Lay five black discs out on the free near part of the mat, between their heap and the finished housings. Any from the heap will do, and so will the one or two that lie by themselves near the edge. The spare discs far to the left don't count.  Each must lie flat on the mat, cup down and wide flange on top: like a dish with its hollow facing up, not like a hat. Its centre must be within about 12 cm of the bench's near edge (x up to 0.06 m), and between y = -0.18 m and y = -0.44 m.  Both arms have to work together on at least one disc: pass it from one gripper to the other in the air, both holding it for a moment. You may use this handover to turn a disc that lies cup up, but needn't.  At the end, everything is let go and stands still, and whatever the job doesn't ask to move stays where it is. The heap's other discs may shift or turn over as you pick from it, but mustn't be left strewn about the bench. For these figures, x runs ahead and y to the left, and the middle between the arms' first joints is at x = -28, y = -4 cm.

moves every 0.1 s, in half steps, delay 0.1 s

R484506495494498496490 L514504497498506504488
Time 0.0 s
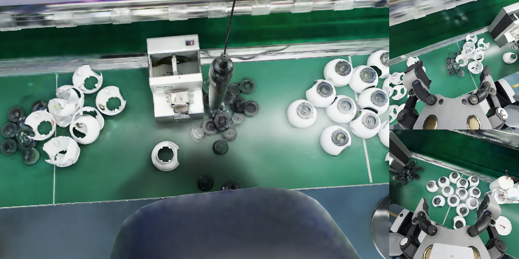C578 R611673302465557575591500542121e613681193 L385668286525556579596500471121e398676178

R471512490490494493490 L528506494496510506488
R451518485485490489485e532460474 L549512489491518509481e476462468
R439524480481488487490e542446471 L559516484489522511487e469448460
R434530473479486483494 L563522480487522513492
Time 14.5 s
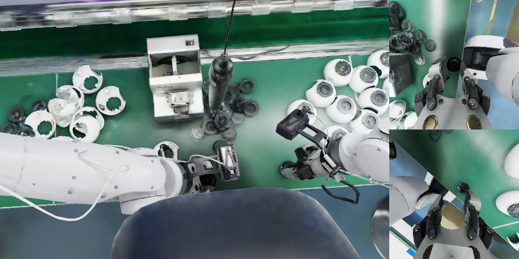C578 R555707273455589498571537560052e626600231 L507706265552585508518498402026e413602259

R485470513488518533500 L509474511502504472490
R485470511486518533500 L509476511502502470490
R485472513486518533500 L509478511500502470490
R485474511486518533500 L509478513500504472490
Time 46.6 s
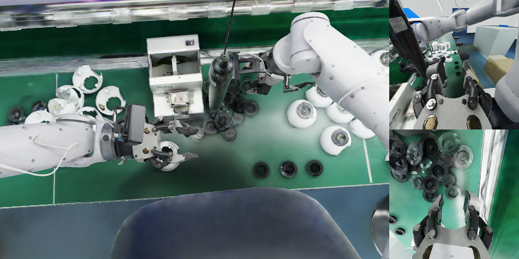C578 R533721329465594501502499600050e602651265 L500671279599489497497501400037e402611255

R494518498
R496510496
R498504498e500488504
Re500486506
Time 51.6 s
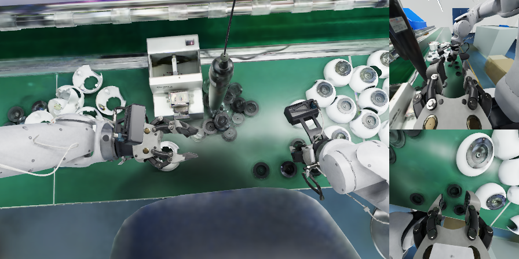C578 R565718286488594531594501533050e634638223 L500671279599489497497501400037e402611255

R502488502
hold
hold
R496496506502494500500
R491496511504488500500
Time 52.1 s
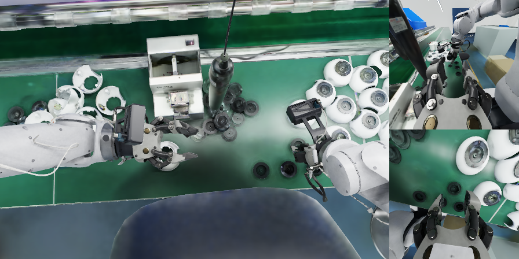C578 R565715286488594532594501534050e635637222 L500671279599489497497501400037e402611255

R480494523504476502500
R472492528504466504500
R469490536506464504500
R469490536504466504500
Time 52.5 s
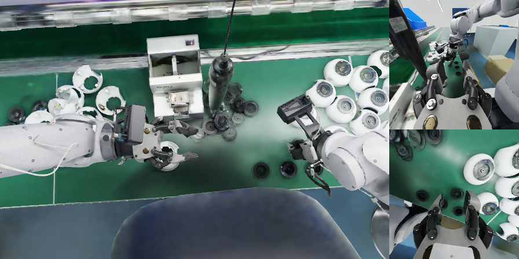C578 R560714290479593531586502552050e634638224 L500671279599489497497501400037e402611255

R467490538504466504500
R465492538506464506500
R465494536506464506500
R467494538506466504500
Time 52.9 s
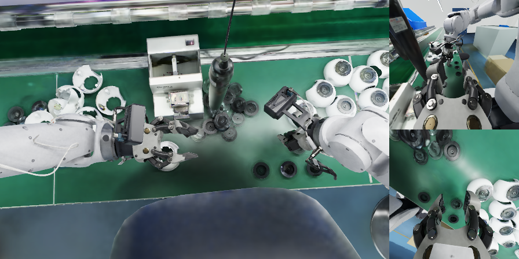C578 R553713297467591525566503575050e632641231 L500671279599489497497501400037e402611255

R465494538506466504505
R465496538504466504505
R465500538504464506500
R465500538506466506500e473530538
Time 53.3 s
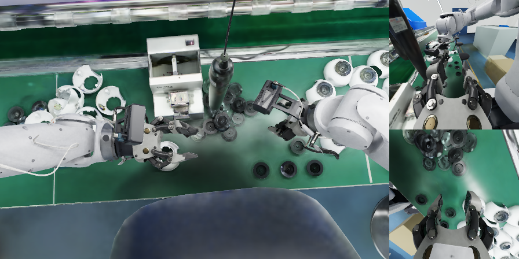C578 R547712303459589519547503588054e629643237 L500671279599489497497501400037e402611255

R478500525504482502500e482524523
R479506515502484502500
R479508515502478504500
R479506521502480504500
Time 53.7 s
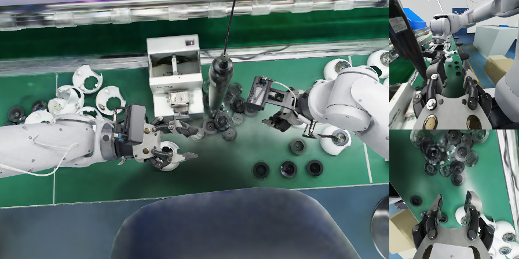C578 R542713307454588513531502595054e625647242 L500671279599489497497501400037e402611255

R485502515502488502500
R487502511502488502500
R489504509502486502500
R489504511500490502500
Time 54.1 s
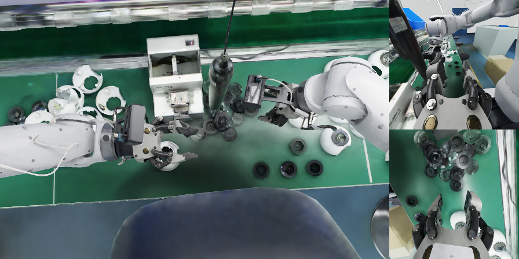C578 R539713310451587509519501598054e622649246 L500671279599489497497501400037e402611255

R489504509500490502500
R489502509502490502500
R489504509502490502500
R491502507500492502500
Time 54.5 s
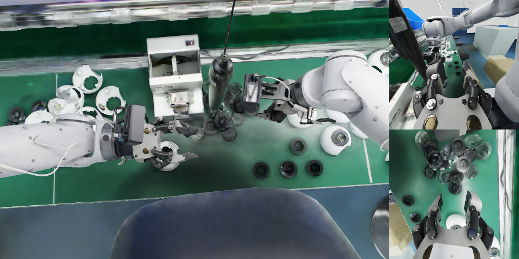C578 R538714312450586506513500599054e620649248 L500671279599489497497501400037e402611255

R494502504
hold
hold
hold
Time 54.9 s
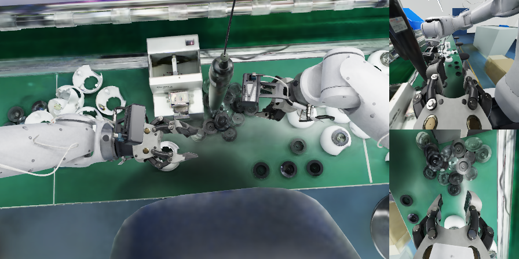C578 R537714312449586505511501599054e619650249 L500671279599489497497501400037e402611255

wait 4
R498508502
R496518502
R488536499
R484548497
R486542495
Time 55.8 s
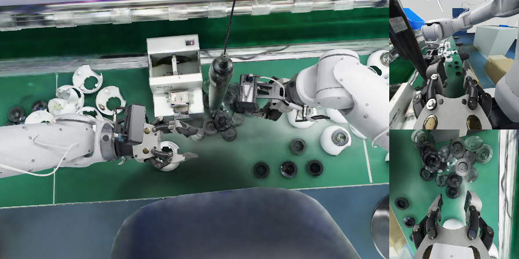C578 R536719313449586506510500599054e618652250 L500671279599489497497501400037e402611255

R490530495
R494516500
R496510498
R498506500500500500493
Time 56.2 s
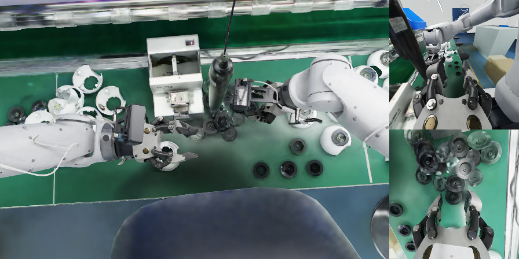C578 R534723313449586505510500599054e616654251 L500671279599489497497501400037e402611255

R500504498500500498493
R500502498500500500487
R500502498500500500491
R500502498500500500486
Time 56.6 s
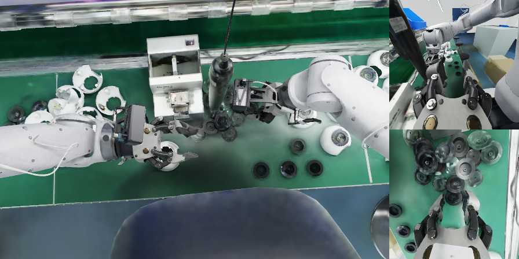C578 R534724313450586505510500599043e616654251 L500671279599489497497501400037e402611255

R500502498500500500490
R508482499500500500492
R514464497500500500492
R520450503502500500492
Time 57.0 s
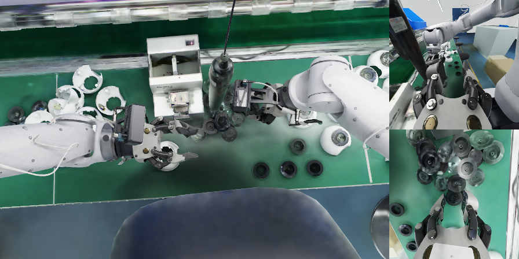C578 R534722312449586504510501599039e617653251 L500671279599489497497501400037e402611255

R520446505
R512466505
R504486504
hold
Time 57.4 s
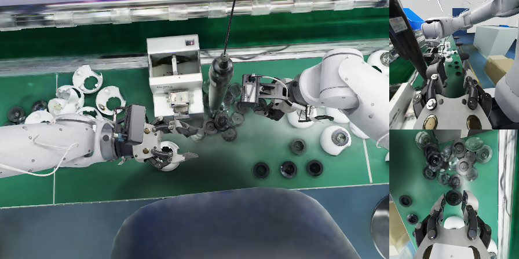C578 R537715312449586505510500599039e619650249 L500671279599489497497501400037e402611255

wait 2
R507496486
R512492473
R521494451
R526494438
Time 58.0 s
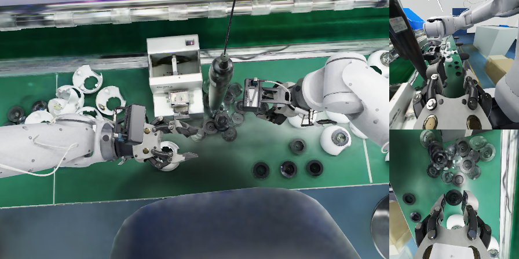C578 R538714308449586505510500600039e622649246 L500671279599489497497501400037e402611255

R529496430
R529500432
R531506432
R526510440
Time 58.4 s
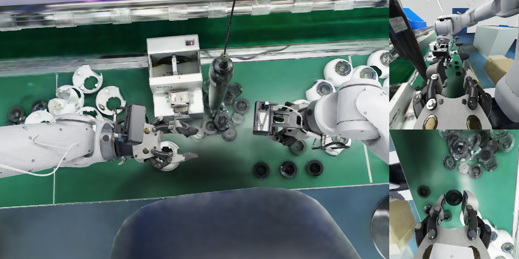C578 R543713295449586505510500600039e629645236 L500671279599489497497501400037e402611255

R519524455
R512534471
R507540482
R503540490
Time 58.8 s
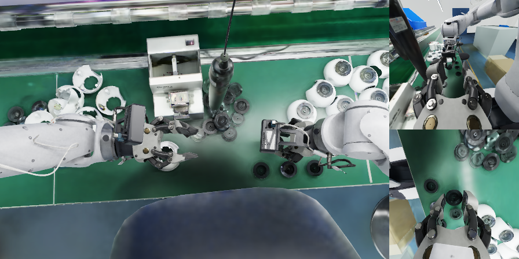C578 R547717288449586506510499600039e632643230 L500671279599489497497501400037e402611255

R500532496
R498522498
R498514500
R498510498
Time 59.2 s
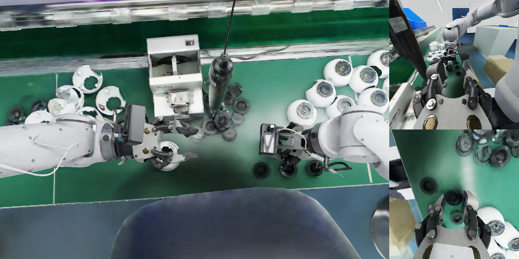C578 R547722287450586505510500599039e631644230 L500671279599489497497501400037e402611255

R498508498500500500514
R498506500500500500511
R504486498498500500507
R512466499
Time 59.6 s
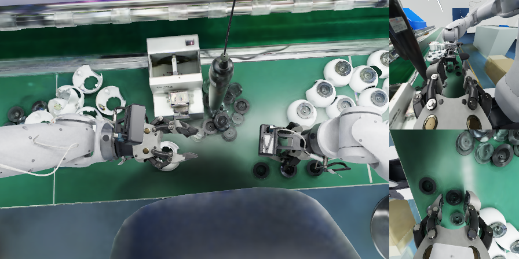C578 R547723287450586505510500600050e632644229 L500671279599489497497501400037e402611255

R522442501
R526432502
R528426504
R530426504
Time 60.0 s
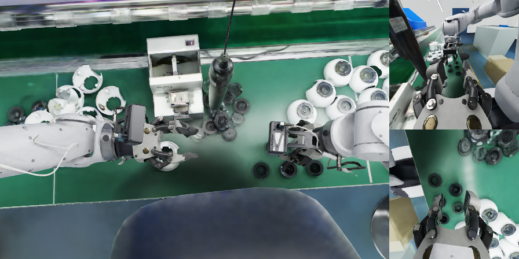C578 R551712286450586503510502600050e633639226 L500671279599489497497501400037e402611255

R526436504
R522448503
R512472503
R504490504
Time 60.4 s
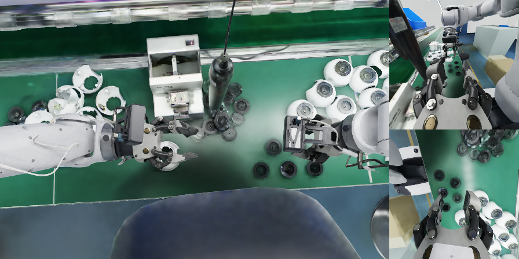C578 R555701286450586504510501599050e635635221 L500671279599489497497501400037e402611255

hold
hold
hold
hold
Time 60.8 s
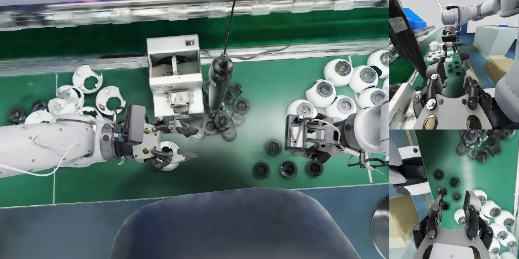C578 R556700286450586505510501599050e635635221 L500671279599489497497501400037e402611255

hold
hold
hold
hold
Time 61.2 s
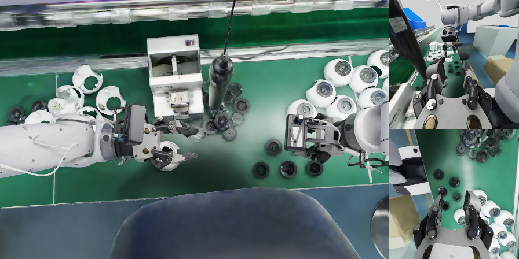C578 R556700286450586505510500599050e635635221 L500671279599489497497501400037e402611255

hold
hold
hold
hold
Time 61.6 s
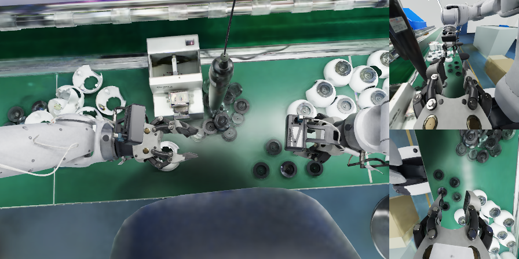C578 R556700286450586505510500599050e635635221 L500671279599489497497501400037e402611255

done
